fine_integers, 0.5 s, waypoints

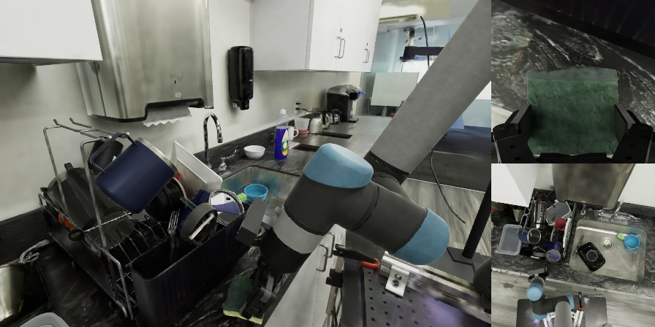R 419 294 60, 39 15 -91, 35 -94 0, 63. Camera 242 564 432, 54 -77 -35, -82 -57 -1
41929,29353,6027,-29462,-5343,-6508,6339

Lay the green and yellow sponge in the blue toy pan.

40811,10283,6284,-30839,820,-6485,2294
